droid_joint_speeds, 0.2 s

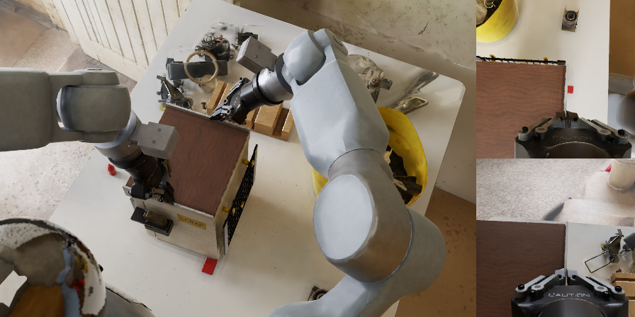R joints -107 -76 68 77 94 -5 -61, 496 73 278, -13 58 -80, 98 19 -2, 4. L joints 64 72 -57 -124 -111 30 41, 298 47 288, 4 -25 -97, -98 -18 1, 4. Camera 43 -229 1156, 40 22 -89, 47 -88 0

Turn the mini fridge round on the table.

[-0.09, 0.06, 0.11, -0.01, -0.10, -0.04, 0.02, 1.00, -0.04, 0.15, 0.10, -0.02, -0.07, -0.16, 0.00, 1.00]
